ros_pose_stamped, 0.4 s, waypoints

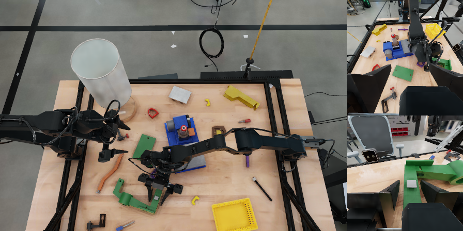R -197 99 25, -87 26 -42, 29 96 -1, 44. L -3 199 213, -1 -76 -65, -100 2 -2, 80. Camera -271 15 1049, 40 1 -92, 1 -100 -1
right_pose: {position: {x: -0.1966, y: 0.0988, z: 0.0251}, orientation: {x: -0.126, y: -0.835, z: -0.077, w: 0.531}}
right_gripper: {position: 0.0439}
left_pose: {position: {x: -0.0025, y: 0.1993, z: 0.2127}, orientation: {x: 0.631, y: -0.653, z: 0.298, w: 0.294}}
left_gripper: {position: 0.0798}

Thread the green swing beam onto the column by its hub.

right_pose: {position: {x: -0.2036, y: 0.1007, z: 0.0225}, orientation: {x: -0.124, y: -0.834, z: -0.078, w: 0.531}}
right_gripper: {position: 0.0425}
left_pose: {position: {x: -0.0025, y: 0.1991, z: 0.2129}, orientation: {x: 0.631, y: -0.652, z: 0.299, w: 0.294}}
